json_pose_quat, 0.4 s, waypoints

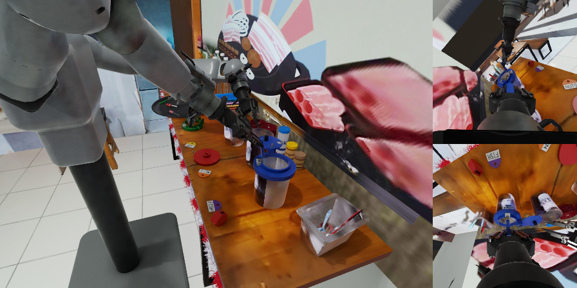R 567 -264 230, 72 -23 -65, 31 95 0, 14. L 610 -131 215, -4 -87 -50, -70 38 -61, 27. Camera 266 -771 590, 25 81 -53, 96 -29 -1
{"right": {"position": [0.567, -0.264, 0.230], "rotation": [0.412, 0.142, 0.898, -0.065], "gripper": 0.014}, "left": {"position": [0.610, -0.131, 0.215], "rotation": [0.203, 0.316, -0.806, 0.457], "gripper": 0.027}}

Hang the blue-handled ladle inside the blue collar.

{"right": {"rotation": [0.411, 0.142, 0.898, -0.065], "gripper": 0.027}, "left": {"gripper": 0.026}}
